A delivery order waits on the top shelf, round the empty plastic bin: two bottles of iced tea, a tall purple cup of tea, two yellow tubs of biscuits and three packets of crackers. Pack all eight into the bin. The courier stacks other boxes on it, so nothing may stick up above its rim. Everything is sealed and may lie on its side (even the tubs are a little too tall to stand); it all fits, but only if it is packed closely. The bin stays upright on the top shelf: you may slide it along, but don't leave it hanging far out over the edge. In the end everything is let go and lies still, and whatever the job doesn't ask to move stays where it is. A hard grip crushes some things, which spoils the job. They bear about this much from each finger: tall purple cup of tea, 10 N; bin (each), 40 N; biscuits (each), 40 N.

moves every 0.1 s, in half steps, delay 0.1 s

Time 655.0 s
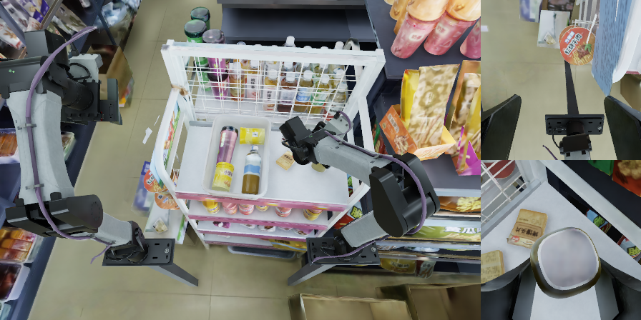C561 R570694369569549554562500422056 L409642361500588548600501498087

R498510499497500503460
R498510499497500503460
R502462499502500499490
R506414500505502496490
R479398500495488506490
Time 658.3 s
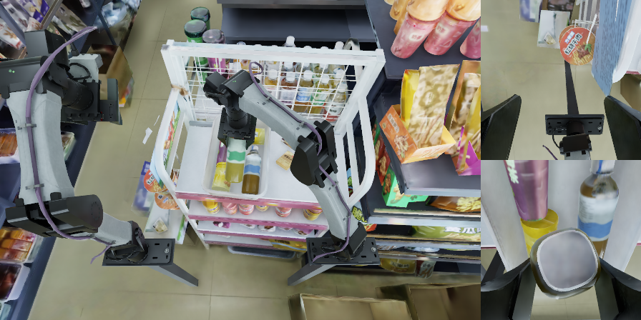C561 R494687367501599515599501487056 L409642361500588548600501498087

R501480496
R504482499
R502482499
R502484501
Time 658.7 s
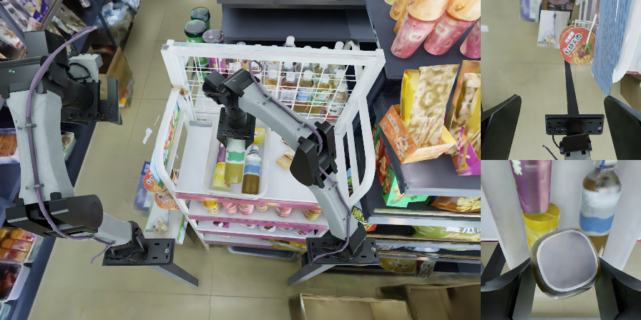C561 R494686366500599514599501489056 L409642361500588548600501498087

R501488502
R501494502
hold
R499506502
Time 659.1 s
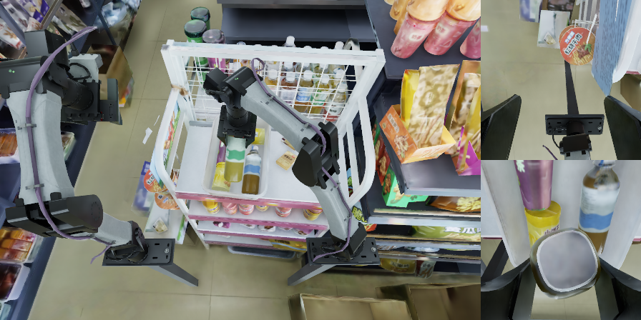C561 R494683366499599516599503489056 L409642361500588548600501498087

R499508502
R499508502
R497530509496502499490
R494552516492500500490
R491578519486500502490
R487604519482500501490
R489620520477500501490
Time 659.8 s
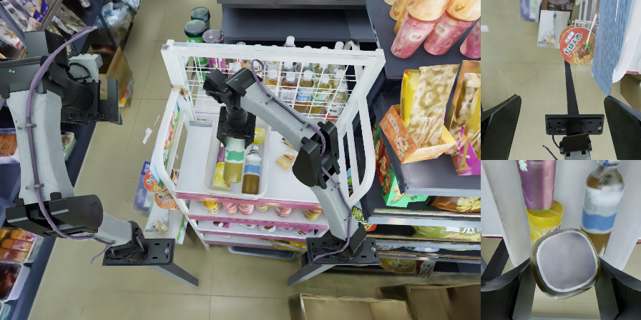C561 R493685366497599514599505490056 L409642361500588548600501498087

R492632521477502501490
R495632518480502498490
R494624516487502498490
R488636514490502495490
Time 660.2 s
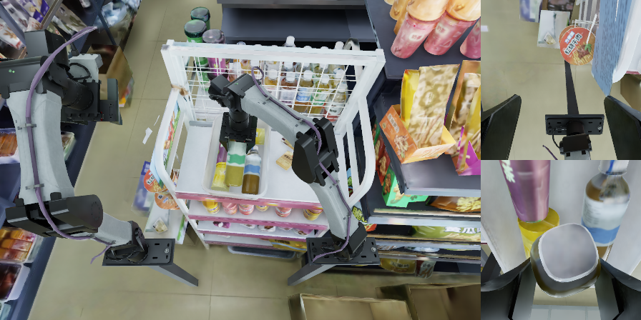C561 R494695367497600506599504489056 L409642361500588548600501498087

R486644510491502492490
R486634508492504494490
R485626507494504495490
R490614501494504495490
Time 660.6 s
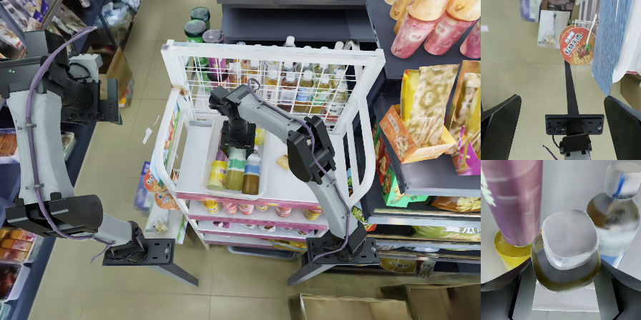C561 R494706367499600504599502490056 L409642361500588548600501498087

R493606498494504493490
R498580494492504494490
R500558492490502495490
R500554492490502495490
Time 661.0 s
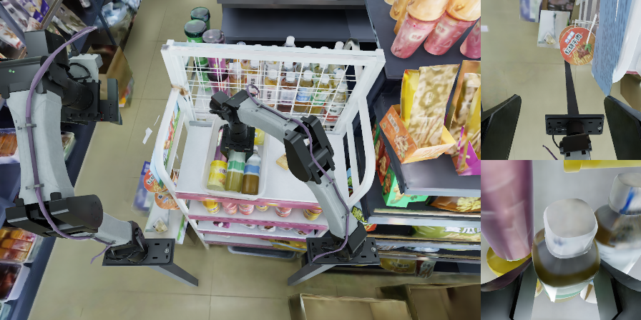C561 R494710368499600504599502490055 L409642361500588548600501498087

R500554494490502495490
R498554494493502496490
R498554494493502496490
R498554494493502496490
R498554494493502496490
R498554494490502495490
R500548494490502495490
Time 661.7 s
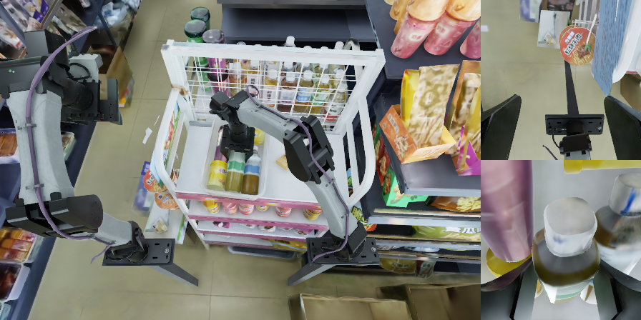C561 R494711367499600503599502490054 L409642361500588548600501498087

R502540493493502496490
R501516498
R506494498501502498460
R506494498501502498460
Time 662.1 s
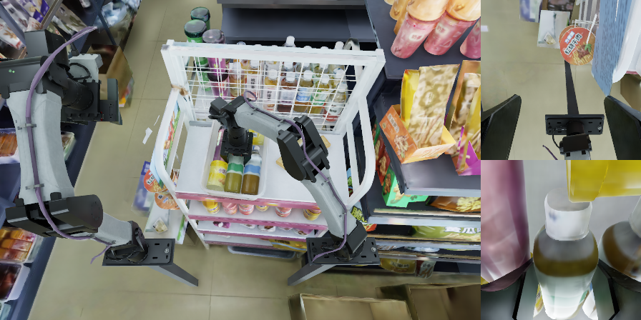C561 R493718367500600500599500489051 L409642361500588548600501498087

R506494498501502498460
R506494498
R506494498
R506494498
R507480508504502499514
R506468519509502502509
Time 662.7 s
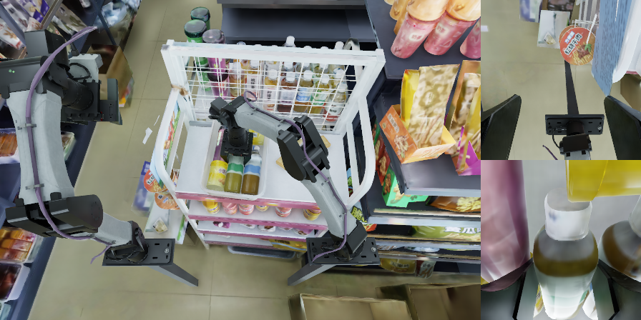C561 R493718367500600500599500488051 L409642361500588548600501498087

R514424511508502500508
R523382499506500498500
R521352502508502500500
R519338509511506501500
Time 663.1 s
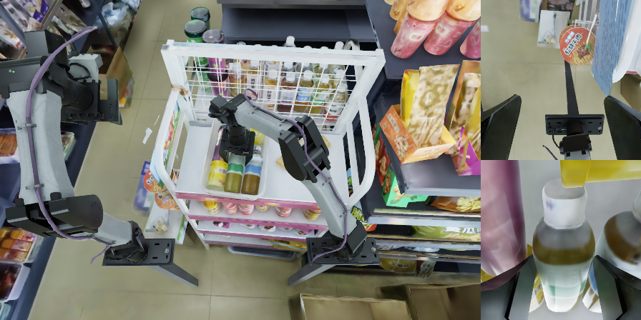C561 R493713367500600500599500487060 L409642361500588548600501498087

R533360534526526503500
R554390553535546504500
R601410543533558505500
R632414542533562511500
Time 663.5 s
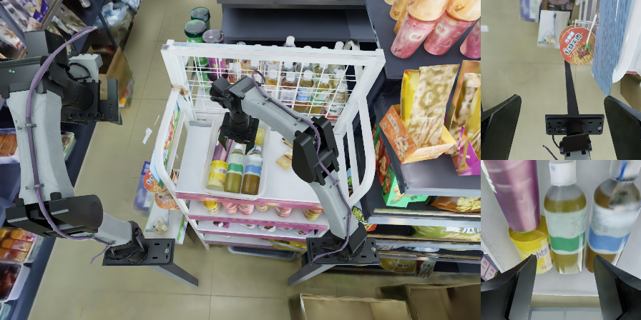C561 R496695369497600509597505475060 L409642361500588548600501498087

R647434524521554515526
R646448512514544519526
R638486515510532518516
R631518519505526517500
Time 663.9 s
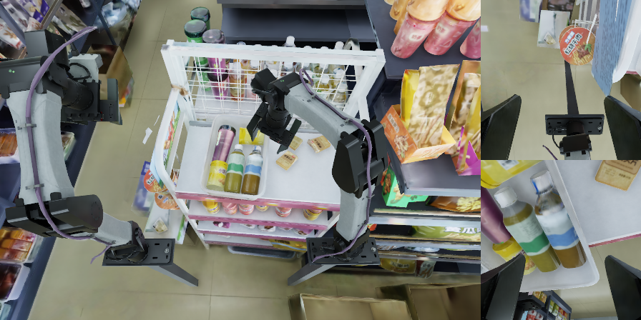C561 R521688368497599514585510448085 L409642361500588548600501498087

R601552538504524513500
R577574556505522509500
R541580565508518506500
R519588570507516504500
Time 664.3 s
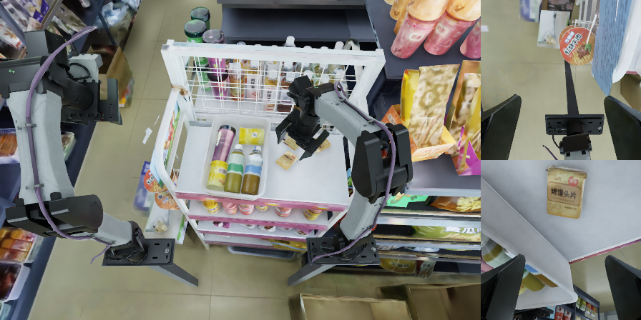C561 R539698369496599511573510433085 L409642361500588548600501498087

R505582551504510501500
R502568535502506499500
R497542511496500501500
R490526495491496505500
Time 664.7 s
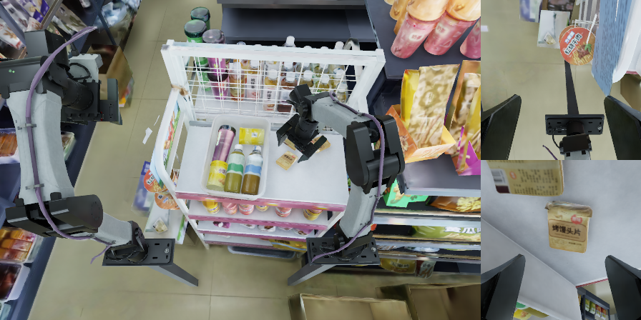C561 R540710374497599510570510429085 L409642361500588548600501498087

R491518492490496503500
R496514495492496502500
R499510498
R500508500
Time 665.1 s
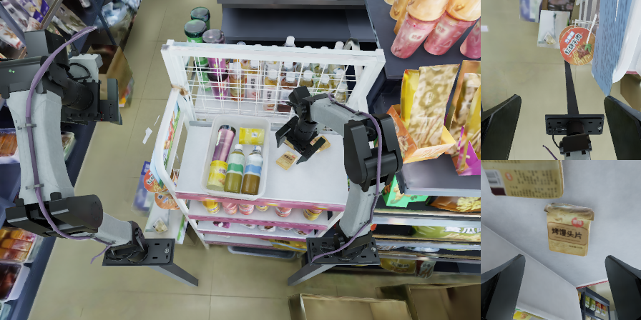C561 R540711373495600508570509429085 L409642361500588548600501498087

R502508499
R502508499
R502506501
hold
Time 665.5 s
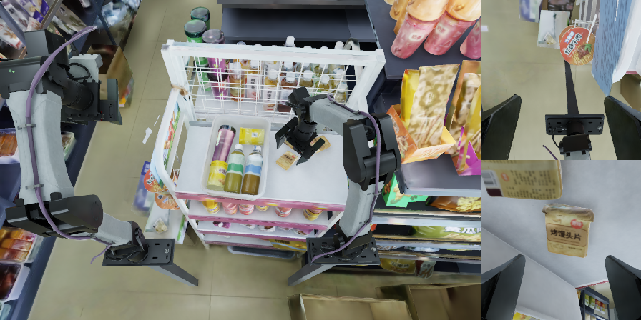C561 R539713373495600506570508429085 L409642361500588548600501498087

R501496504
R499492504
R499494504
R499496502
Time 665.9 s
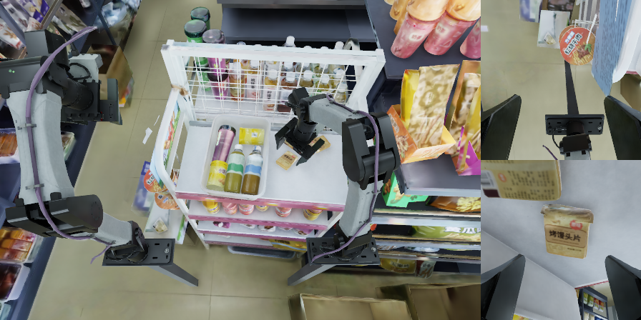C561 R539713373495600506570507429085 L409642361500588548600501498087

hold
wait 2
R499520502502504499500
R497542505502508499500
R499552502501508498500
